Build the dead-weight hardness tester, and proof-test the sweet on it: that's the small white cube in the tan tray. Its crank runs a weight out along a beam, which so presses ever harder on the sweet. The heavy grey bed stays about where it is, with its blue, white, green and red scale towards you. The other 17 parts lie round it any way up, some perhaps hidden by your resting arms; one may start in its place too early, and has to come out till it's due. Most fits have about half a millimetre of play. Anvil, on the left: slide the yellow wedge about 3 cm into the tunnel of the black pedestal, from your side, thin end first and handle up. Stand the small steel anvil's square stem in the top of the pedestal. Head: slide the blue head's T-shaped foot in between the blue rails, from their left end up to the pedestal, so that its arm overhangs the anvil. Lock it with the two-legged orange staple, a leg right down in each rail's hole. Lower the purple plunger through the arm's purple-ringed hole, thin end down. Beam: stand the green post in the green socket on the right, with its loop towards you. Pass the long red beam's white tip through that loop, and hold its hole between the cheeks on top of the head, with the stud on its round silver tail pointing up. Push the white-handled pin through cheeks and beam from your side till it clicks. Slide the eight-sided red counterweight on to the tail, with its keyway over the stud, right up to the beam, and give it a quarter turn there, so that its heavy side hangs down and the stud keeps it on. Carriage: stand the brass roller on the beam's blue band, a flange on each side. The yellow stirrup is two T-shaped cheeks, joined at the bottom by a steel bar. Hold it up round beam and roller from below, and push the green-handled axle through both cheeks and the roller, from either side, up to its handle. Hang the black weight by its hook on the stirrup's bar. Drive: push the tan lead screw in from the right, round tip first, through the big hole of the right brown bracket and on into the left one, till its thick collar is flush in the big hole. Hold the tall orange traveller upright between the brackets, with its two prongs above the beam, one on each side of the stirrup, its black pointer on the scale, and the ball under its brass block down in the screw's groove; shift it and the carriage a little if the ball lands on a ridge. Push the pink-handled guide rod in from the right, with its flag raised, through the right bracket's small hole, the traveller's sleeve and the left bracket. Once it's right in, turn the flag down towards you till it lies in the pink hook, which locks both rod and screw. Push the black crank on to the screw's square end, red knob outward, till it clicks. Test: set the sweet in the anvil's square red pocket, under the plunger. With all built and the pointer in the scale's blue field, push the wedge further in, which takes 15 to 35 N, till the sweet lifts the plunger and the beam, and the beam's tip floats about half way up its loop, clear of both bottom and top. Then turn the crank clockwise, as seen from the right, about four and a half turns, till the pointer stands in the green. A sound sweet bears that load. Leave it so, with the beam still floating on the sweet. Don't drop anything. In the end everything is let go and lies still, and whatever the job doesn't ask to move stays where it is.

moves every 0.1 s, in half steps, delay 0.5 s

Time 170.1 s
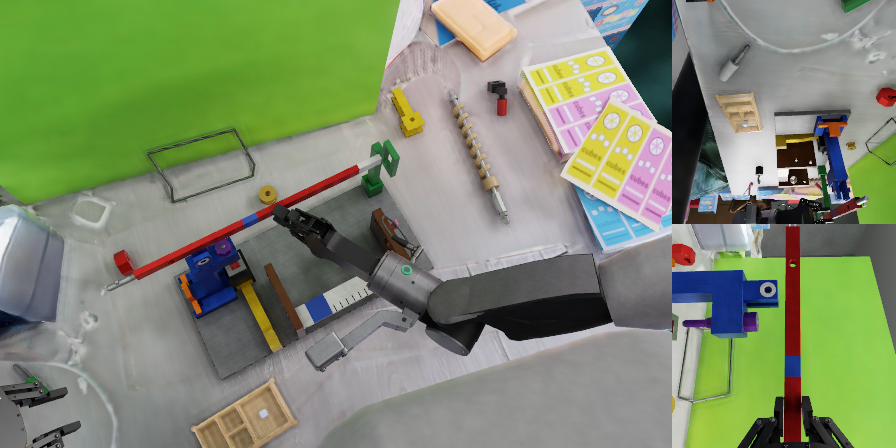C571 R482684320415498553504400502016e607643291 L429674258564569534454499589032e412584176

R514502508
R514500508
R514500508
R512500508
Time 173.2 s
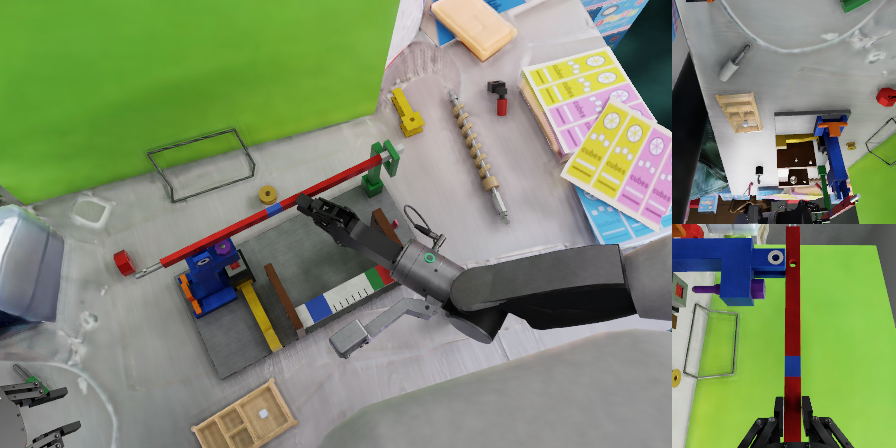C571 R489685324415500553500400501016e612639291 L429674258564569534454499589032e412584176

R503510497
R503510497
R503510497
R501510498
R502510499
R502510499
R501510498
R501510498
R502510499
R503508497
R501508496
R501508498
R502508499
R502508499
R501508498
R501508498
R501508498
R502508499
R502508499
R501508498
R501504498
R500500500499500502490
R499496502
R499492502
R498492501
R499492502
R499494502
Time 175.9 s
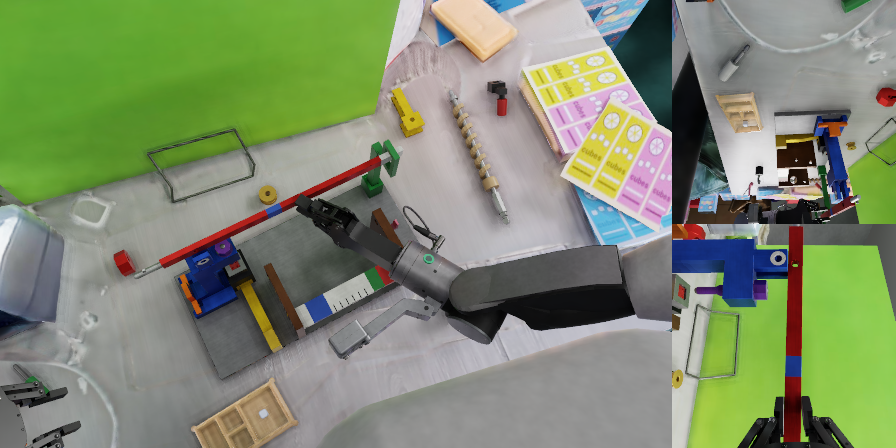C571 R489686324415500553500400501016e612639291 L429674258564569534454499589032e412584176

R499494502
R499494502
R499494502
R498494501
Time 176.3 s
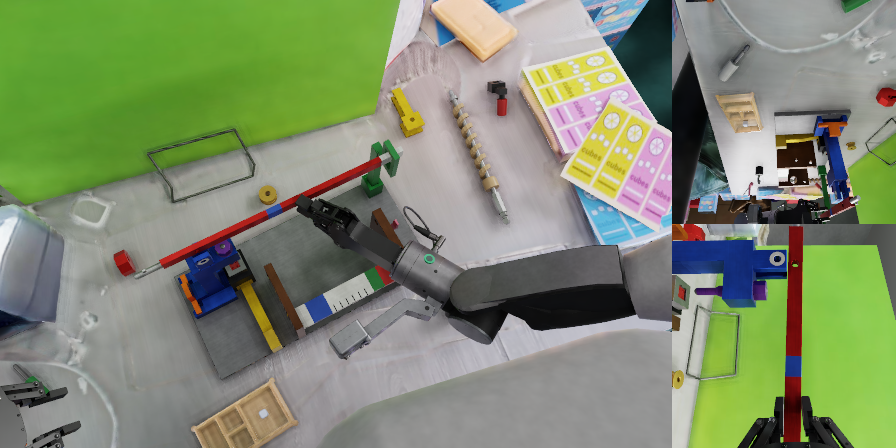C571 R489685324415500553500400502016e612639291 L429674258564569534454499589032e412584176

R498494501
R498494501
R498494501
R498496501
R499496502
R499496502
R498496501
R498496501
R499496502
R499496502
R498496501
R498496501
R499496502
R499496502
R498496501
R498496501
R499496502
hold
R500494500501500498490
R501492498
R501490496501500496490
R501494496
R499496498
R498502499
R498504499
R498506499
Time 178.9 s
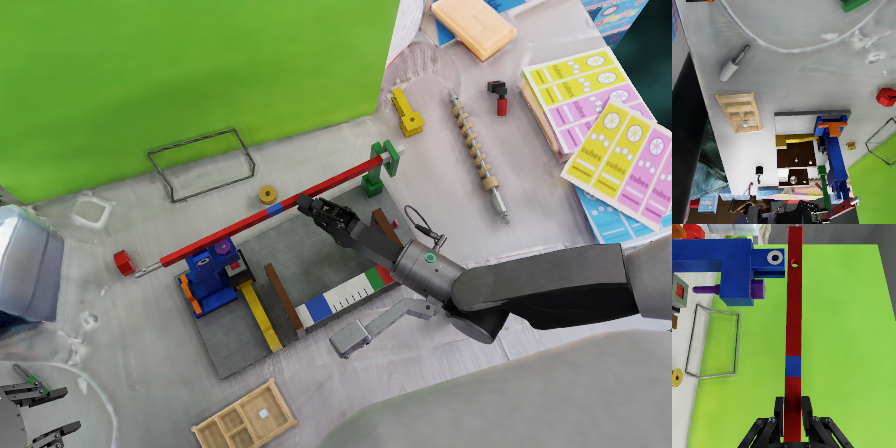C571 R490685324416503554498400502016e612638292 L429674258564569534454499589032e412584176

R499508498
R499508498
R499510498
R498508499
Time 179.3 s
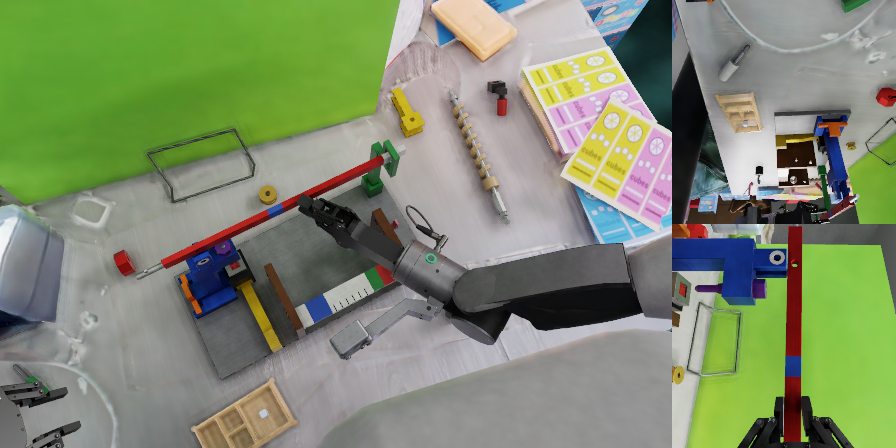C571 R490685324416503554498400501016e613638292 L429674258564569534454499589032e412584176

R498506499
hold
hold
hold
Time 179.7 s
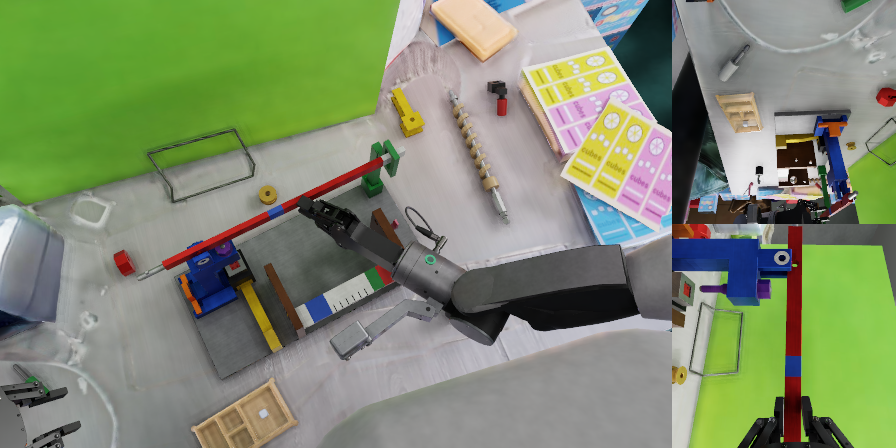C571 R490686324416502554498400501016e612639292 L429674258564569534454499589032e412584176

R499504498
R501508498
R500510500
R500510500
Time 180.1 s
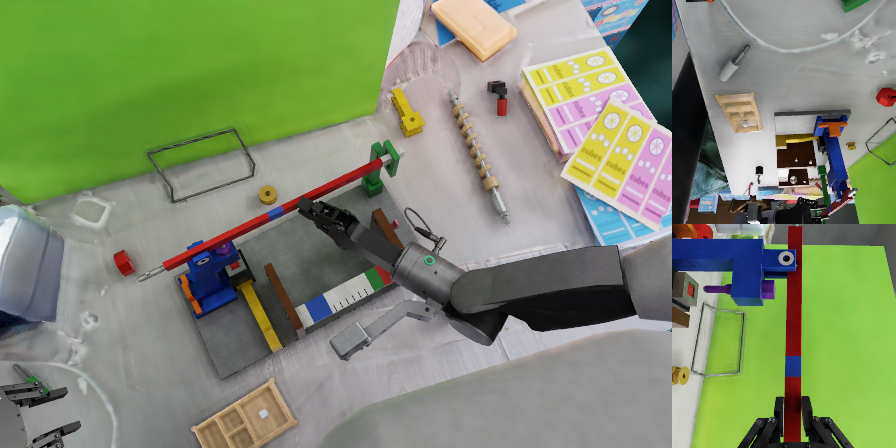C571 R489687324416502554498400501016e612639291 L429674258564569534454499589032e412584176

R498506499
hold
hold
hold
hold
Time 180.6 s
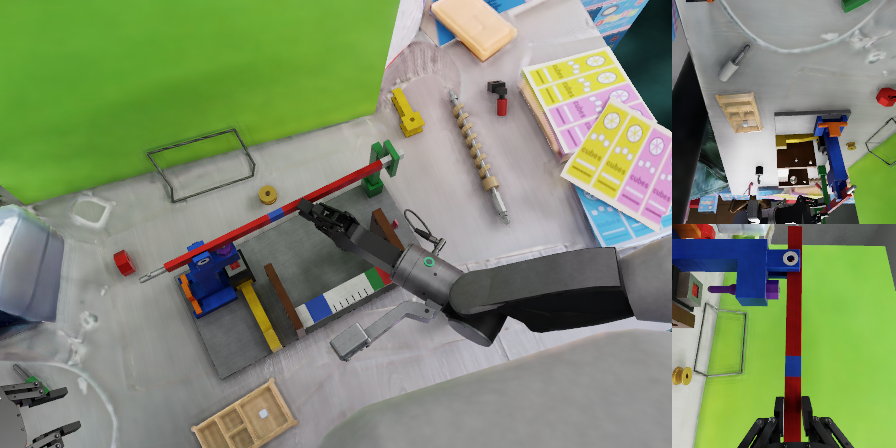C571 R490688324416502554498400501016e611640291 L429674258564569534454499589032e412584176

L501510496492484500500
L502520492484470497500
L507524483480468496500
L508526486480466496500
L508526486482466497500
L509526484480468498500
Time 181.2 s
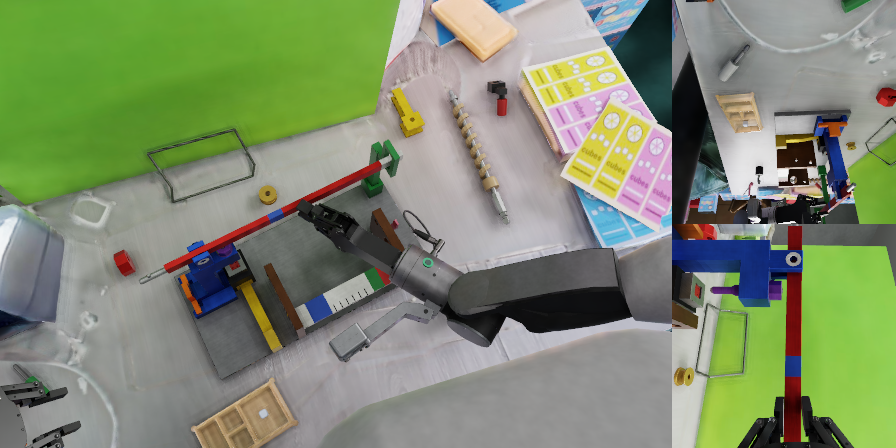C571 R489689324416502554498400501016e611640291 L429674259562570536450500586032e412583175

L509524484480468498500
L508524486482468497500e504478499
L509526484480466496500e503480503
L507526483480466496500
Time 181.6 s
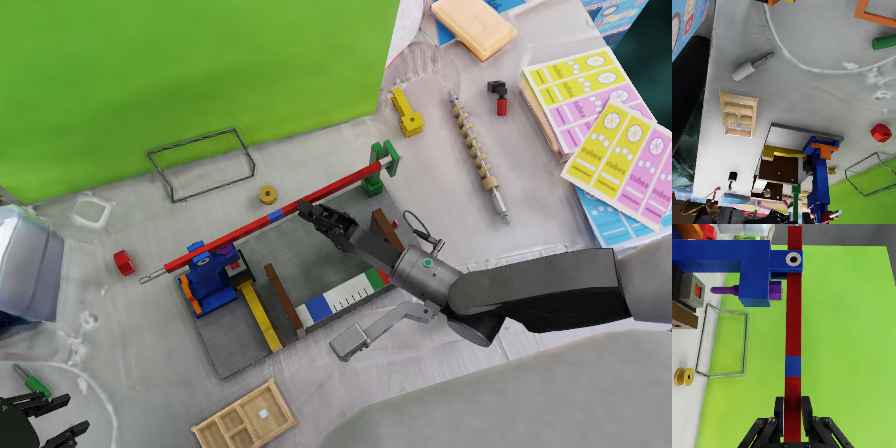C571 R489689324416502554498400501016e611640291 L429679257554574541430512570032e414580173

L508524486482468497500
L509526484480468498500
L510524486480468496500
L510522486482468497500
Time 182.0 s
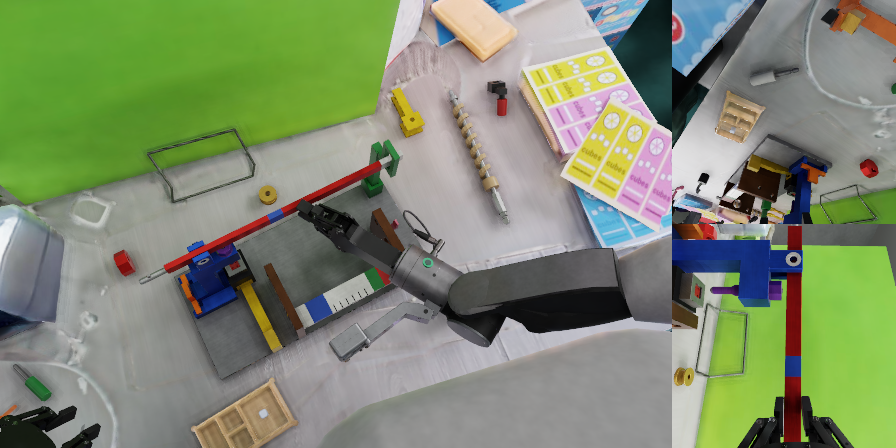C571 R489689324416502554498400501016e611640291 L430685255544579543415522547032e415578172

L508524486482468497500
L508524486480468496500
L508524488480468496500
L511522491482468497500
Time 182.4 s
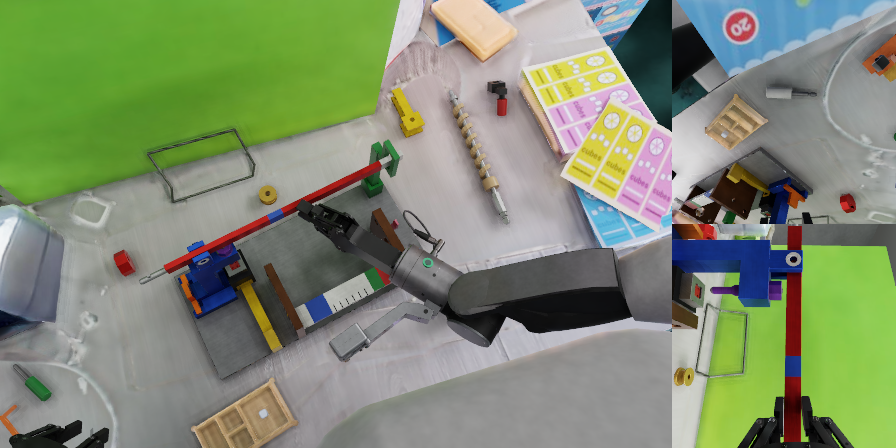C571 R489689324416502554498400501016e611640291 L431690253535584542406528521032e416576172

L511524491482468497500
L511524491482468497500
L509524490482468497500e489506517
L511522491482468497500e486508519
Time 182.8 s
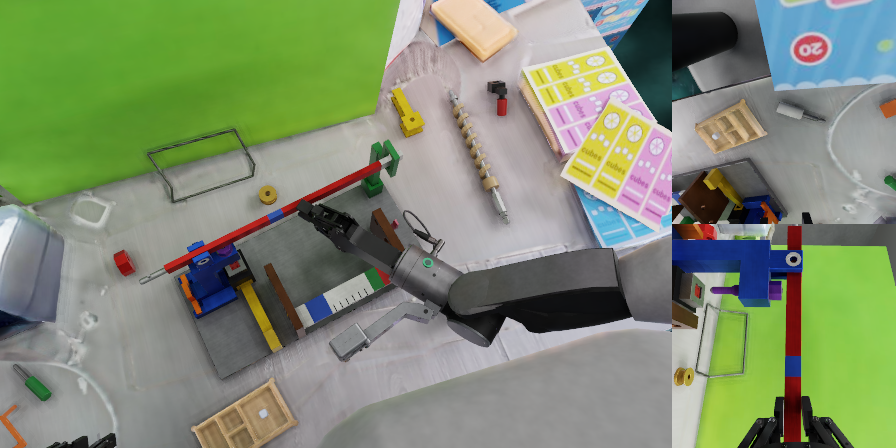C571 R489689324416502554498400501016e611640291 L431695250526589537405531493032e415577172

L510524488482468499500
L511524491482468497500
L511524491482468497500
L509524490482468497500
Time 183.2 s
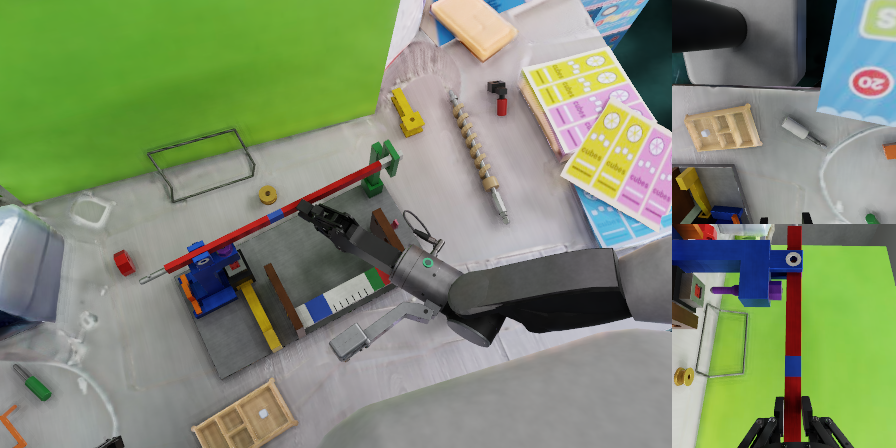C571 R489689324416502554498400501016e611640291 L432700248519593531411530464032e414579174

L509524490482468497500
L505526491482468499500
L506526493482468499500
L506524493484468497500
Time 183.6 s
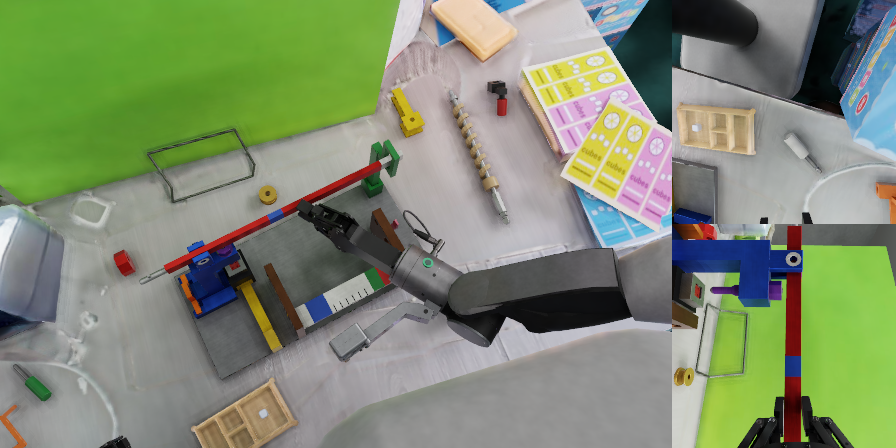C571 R489689324416502554498400501016e611640291 L433705245513597522424524440032e411582177

L505514497492482498500
L502512494492484500500
L502516492488480499500
L504516495488482499500
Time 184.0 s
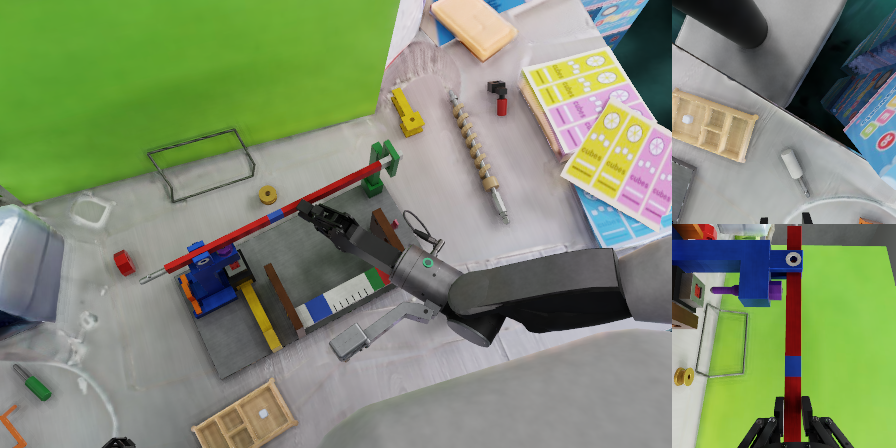C571 R489689324416502554498400501016e611640291 L434710243511599511442515420032e409587181

L502510499494490500500
L502508501494490498500
L501510496492484498500
L501512498492482500500
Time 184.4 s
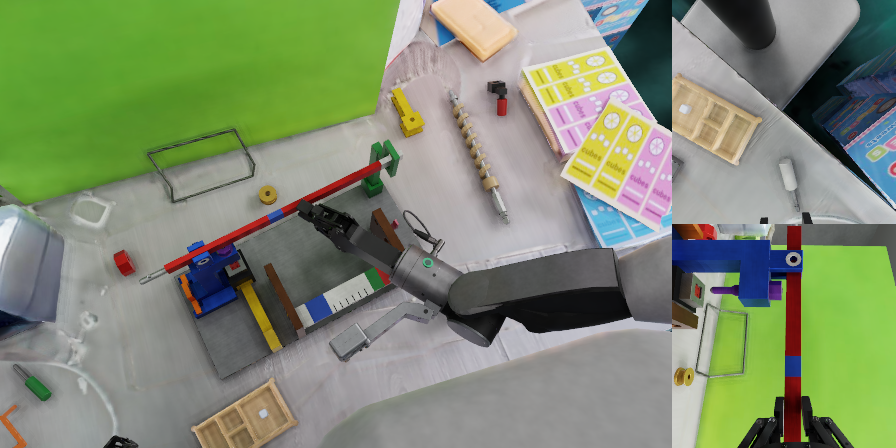C571 R489689324416502554498400501016e611640291 L435713242511599505456509411032e408590183

L503512497492484500500
L502508499494492500500
L501504498
hold
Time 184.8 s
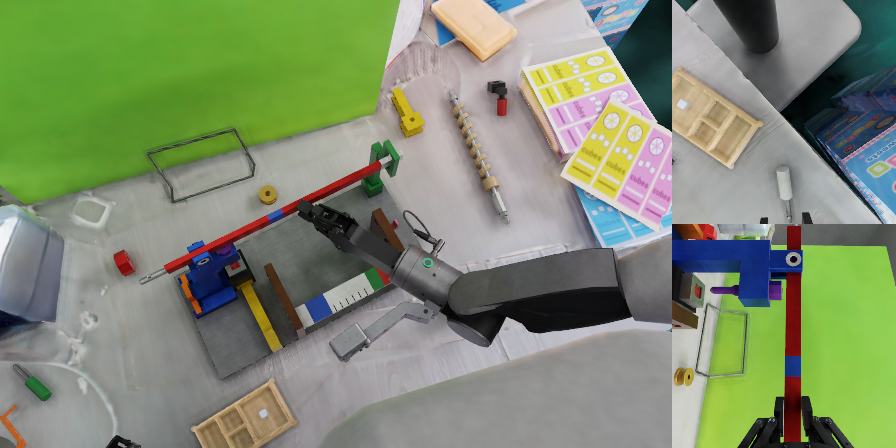C571 R489689324416502554498400501016e611640291 L435715241512599500465504406032e407593185

hold
hold
L504524501
L508542502
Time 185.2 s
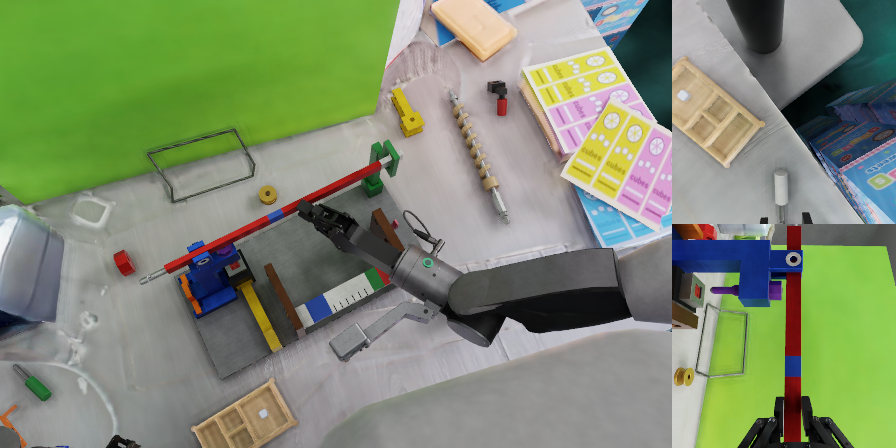C571 R489689324416502554498400501016e611640291 L436716240512599497472500404032e406595187

L509544497501500498500
L507538496
L506532493
L506524495
L504518495
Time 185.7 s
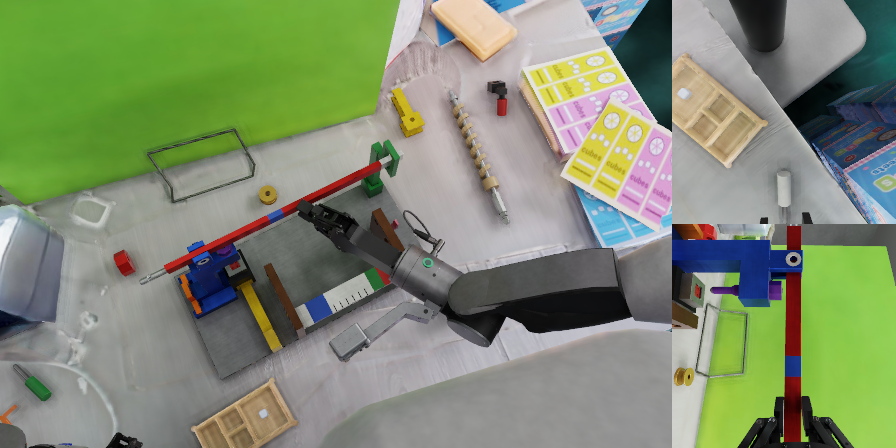C571 R489689324416502554498400501016e611640291 L436720241512599497472501404032e406597189

L503516497
L503514497
L503514497
L502516494
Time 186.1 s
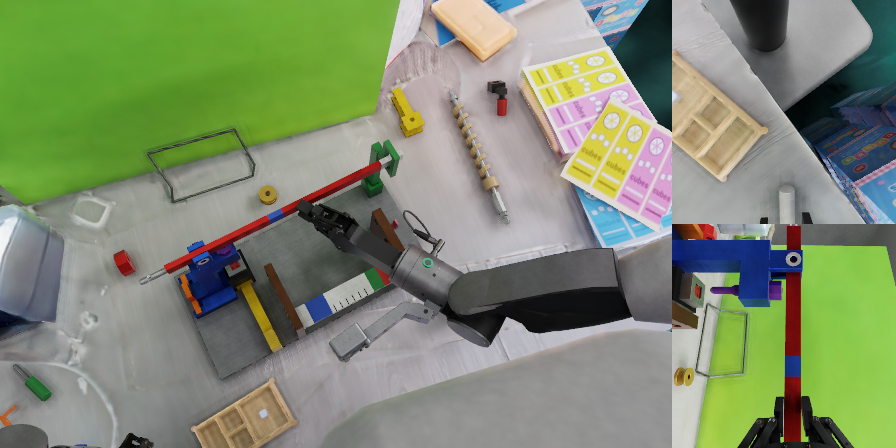C571 R489689324416502554498400501016e611640291 L438726241512599498472501404032e405601192

L504514495
L501508496498500499467
L501504498500500500467
L501502498500500500480
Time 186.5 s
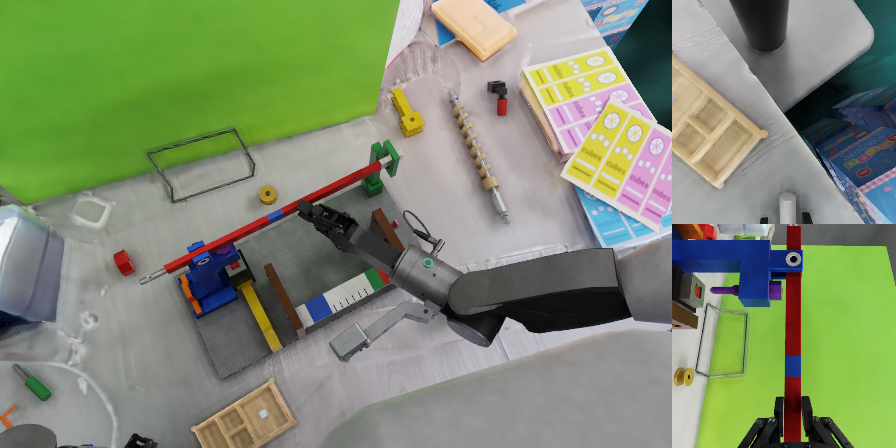C571 R489689324416502554498400501016e611640291 L438729241512599498472501404032e405603194

L501500496500500500485
L501500496500500500485
L501502496498500499485
L503502497
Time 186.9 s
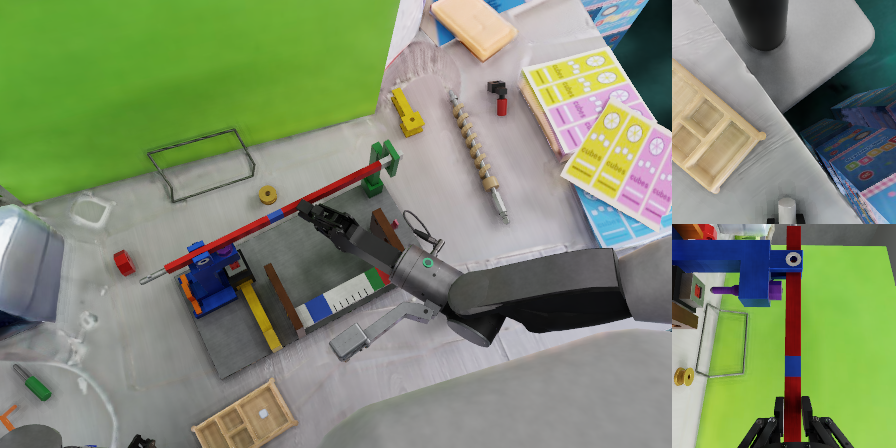C571 R489689324416502554498400501016e611640291 L438731241512599498472501404015e405604194

hold
hold
hold
hold
hold
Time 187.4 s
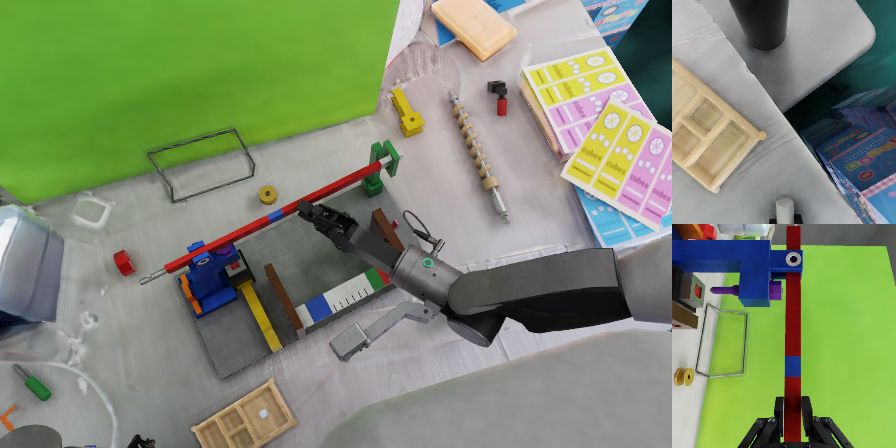C571 R489689324416502554498400501016e611640291 L438731241512599498473501404015e405604194

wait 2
L502478499
L502456499
L509444519506508500490
L517442534509514498490
L534442556512524495490
L541444573516530496490
L547444581518532495490
